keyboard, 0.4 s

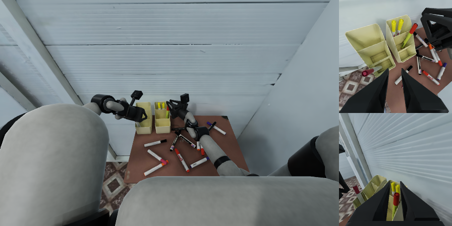R -2 478 550, -67 -9 74, 72 15 68, 24. L -138 494 454, 40 79 46, 88 -20 -42, 29. Base. Camera 654, 0 72 70, 100 0 0

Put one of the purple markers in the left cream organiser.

R> d31 r17 s5 k5 e3 l4 x1 L> d39 f22 s7 k5 e2 l1
